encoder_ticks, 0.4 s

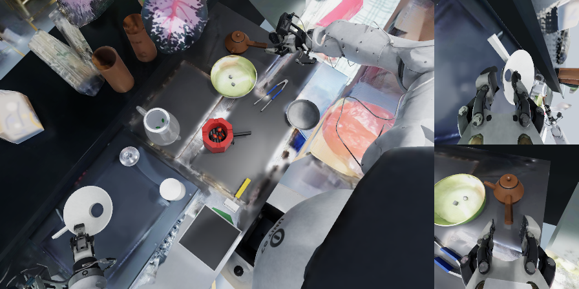R joints -75 -9 48 -61 -21 -34 -15, 438 -593 66, 83 25 -50, 29 -96 0, 55. L joints 76 -82 -105 -107 43 25 -63, 518 305 155, 79 -23 -58, 32 -65 69, 28. Camera 246 16 885, 14 -20 -97, -81 -58 0
1194,1943,2592,1355,1811,1663,1879,55,2918,1110,850,827,2535,2332,1333,28

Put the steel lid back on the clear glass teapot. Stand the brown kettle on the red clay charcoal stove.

1194,1943,2592,1355,1811,1663,1879,55,2931,1129,840,763,2534,2355,1281,50
